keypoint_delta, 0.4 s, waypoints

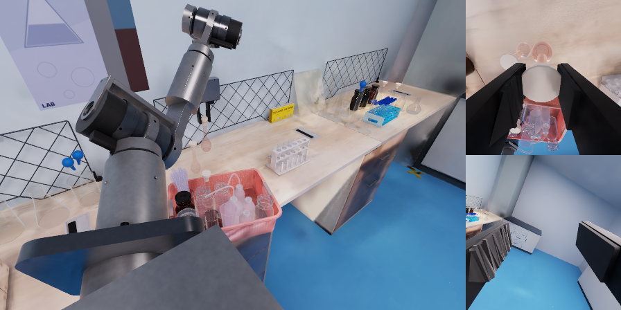R 452 -75 -365, 78 -12 61, 50 -46 -73, 72. L -122 412 851, 3 100 -6, 90 0 45, 30. Base. Head 55 35. Camera 665, 0 57 82, 100 0 0

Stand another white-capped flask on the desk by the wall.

R500500500500500500500500500 L501541500497501497505501502 B500500500 E499500
